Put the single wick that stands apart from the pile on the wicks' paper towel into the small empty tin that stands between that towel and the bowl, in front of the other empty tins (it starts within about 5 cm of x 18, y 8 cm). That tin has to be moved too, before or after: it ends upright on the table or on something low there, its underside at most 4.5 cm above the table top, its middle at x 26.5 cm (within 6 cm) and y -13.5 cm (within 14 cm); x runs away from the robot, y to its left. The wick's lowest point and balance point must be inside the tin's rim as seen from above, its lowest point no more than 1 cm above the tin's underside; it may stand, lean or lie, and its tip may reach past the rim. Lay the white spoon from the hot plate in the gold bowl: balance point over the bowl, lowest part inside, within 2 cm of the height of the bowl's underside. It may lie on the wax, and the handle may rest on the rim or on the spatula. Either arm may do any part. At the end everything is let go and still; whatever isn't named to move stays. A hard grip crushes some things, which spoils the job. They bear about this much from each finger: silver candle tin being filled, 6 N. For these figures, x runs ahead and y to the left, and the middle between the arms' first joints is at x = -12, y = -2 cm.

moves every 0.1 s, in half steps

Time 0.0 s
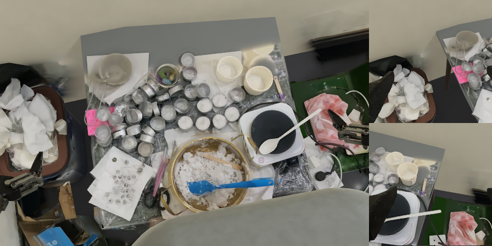C577 R586708312468561573591499541101e598666167 L420704286506558582600501492101e450660140

L518524498496506502489
L534550497492510501489
L531546495494508499492
L531548493494508499484e468478495
L535560493490510501486e458478496
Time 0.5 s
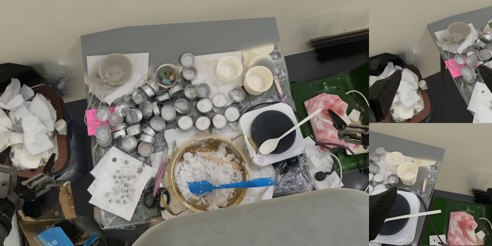C577 R586708312468561573591499541101e598666167 L427713286510561578599503485083e446659140

L541566489488512499490
L541564491490512501484
L541564493492512501486
L541560495492512499490
L539562493490512501484
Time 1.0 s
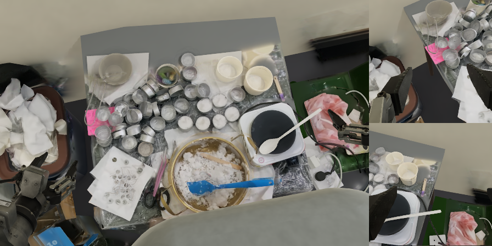C577 R586708312468561573591499541101e598666167 L436726284517567572597502475064e440658142

L541562493490512501486
L541560493492512501490e466508517
L539562493492512501484e464510521
L539560493490512501486
L535552495492510501490
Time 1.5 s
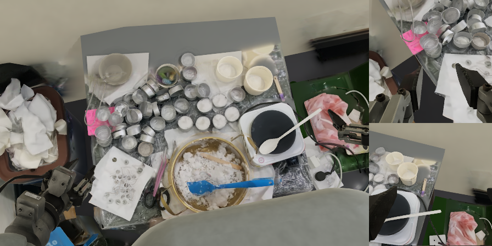C577 R586708312468561573591499541101e598666167 L447742283524573564593501464038e432661146

L524538498494506499500
L518532496494504499489
L514528497496504502489
L514526497496504502492
L510522497
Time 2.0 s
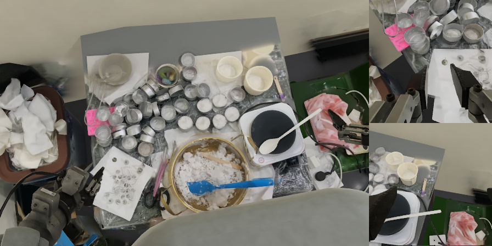C577 R586708312468561573591499541101e598666167 L451748282526575561592500460027e430664149

L508518499498504500500
L506516499e485500509
L506516499498502502500
L508516497498502500500
L508516497498504500500
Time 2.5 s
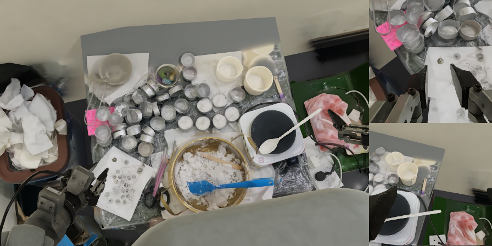C577 R586708312468561573591499541101e598666167 L453751282527576559591500458026e428664151

L502512496
L500506498
hold
hold
hold
hold
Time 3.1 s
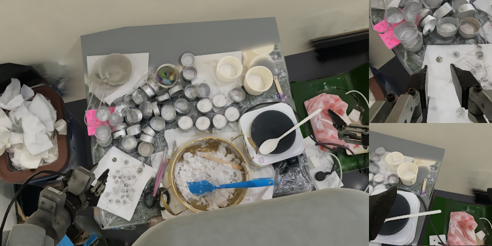C577 R586708312468561573591499541101e598666167 L453752282528576559590500457026e428665152

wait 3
L509514515
L518526526
L518526528
L514522521
L509518517
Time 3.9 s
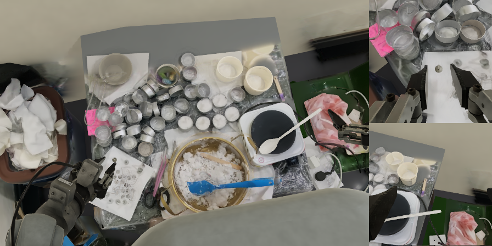C577 R586708312468561573591499541101e598666167 L457757287528576559590500457026e428671156

L507518513
L505514510
L503512508
L503512508
L503512508
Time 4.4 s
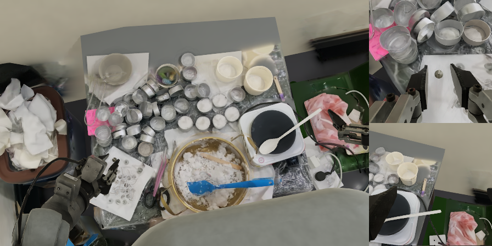C577 R586708312468561573591499541101e598666167 L458760289528576558590500457026e429674158

L503510508
L501508506
L500504502500498500474
L500502500500498500474
L500500500500498500484e492498503
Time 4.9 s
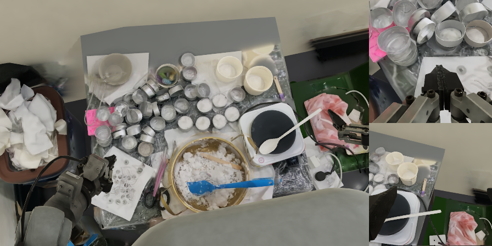C577 R586708312468561573591499541101e598666167 L458761290528576559590500457000e430675159

Le492498503
hold
hold
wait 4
L508470501
L516440503
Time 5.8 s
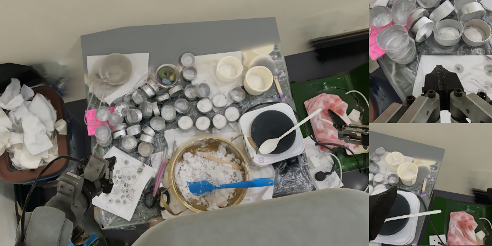C577 R586708312468561573591499541101e598666167 L459759289527577558591499458000e429674159

L540446520
L556474527
L562492523
L544492520
L535492517
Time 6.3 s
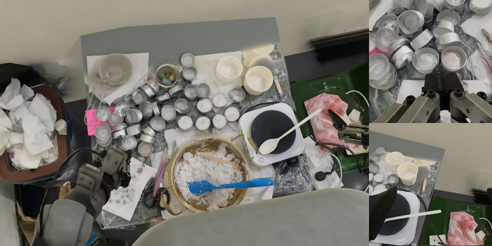C577 R586708312468561573591499541101e598666167 L469755292527577558591499458000e432677161

L529494515
L527494514
L521496512
L517496511
L515498509e497508512
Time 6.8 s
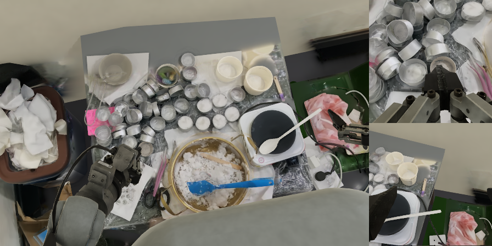C577 R586708312468561573591499541101e598666167 L475755294527576558591500458000e435680162

L513498509e495508512
L513498507
L513500507
L507500507
L502500504
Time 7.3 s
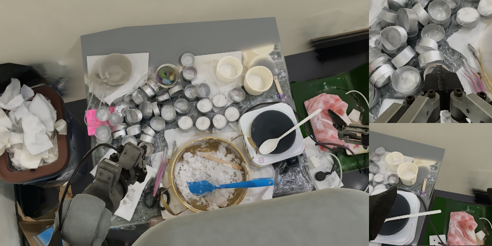C577 R586708312468561573591499541101e598666167 L478755295528576559591500458000e435681164

L498500504
L498500504
hold
hold
hold
L500514504
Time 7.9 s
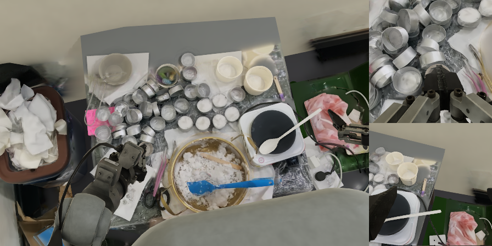C577 R586708312468561573591499541101e598666167 L478755296528576559591500458000e435681164

L499526506
L502522504
L502516502
L502514502
L500512500
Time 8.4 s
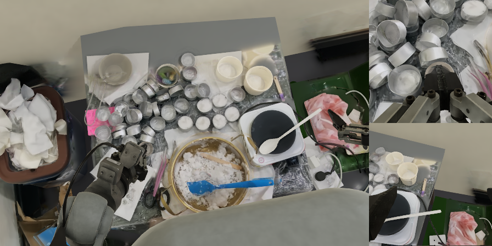C577 R586708312468561573591499541101e598666167 L478760297527576559591500458000e436683165

L500508500
L500502500500502500514
L502500500500502500512
L502500500500500500509
hold
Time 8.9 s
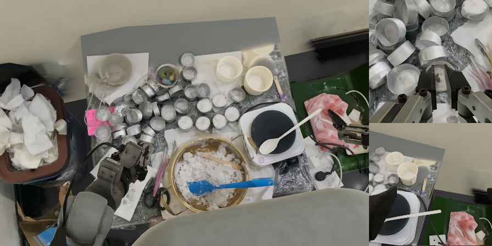C577 R586708312468561573591499541101e598666167 L478761297528576559590500457011e435683166

hold
hold
hold
L500492500500486500511
L498484500500470500511
L504474500500464498538
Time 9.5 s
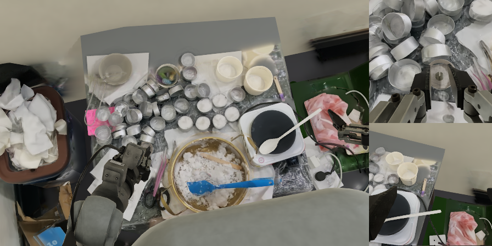C577 R586708312468561573591499541101e598666167 L477760297519577561595500470025e443683163

L502472502500464498532
L502478502502480498521
L504486502502494498505e502498496
L500492504e486498501
L501490506
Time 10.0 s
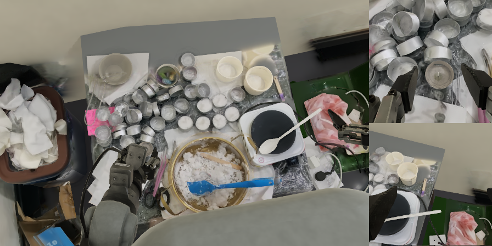C577 R586708312468561573591499541101e598666167 L478758296511577563598500482051e452683160

L501490506
L502490504
L500494504
hold
hold
hold
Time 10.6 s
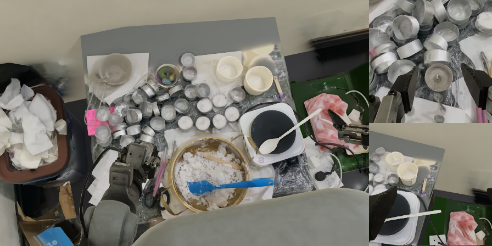C577 R586708312468561573591499541101e598666167 L478757297512576563598500482051e452683160

L500498500500500500462
L500498500500500500462
L500500500500500500472
L500502500500500500491
hold
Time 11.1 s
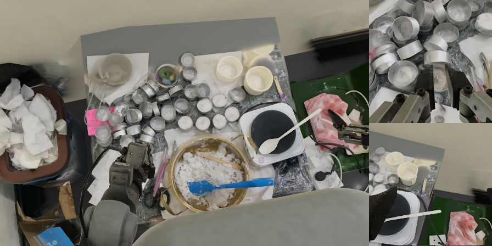C577 R586708312468561573591499541101e598666167 L478757297512576563598500482014e451683160

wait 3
L500512498
L498522498
L499532494
L500532496e475502510
L501522492e469500507
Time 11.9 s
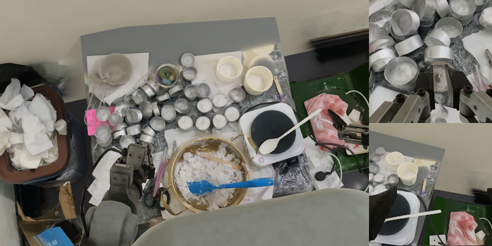C577 R586708312468561573591499541101e598666167 L477761297512576564598500483014e450684161

L501514490
L503510486
L504510482
L506508476e481488492
L508506477e479488492
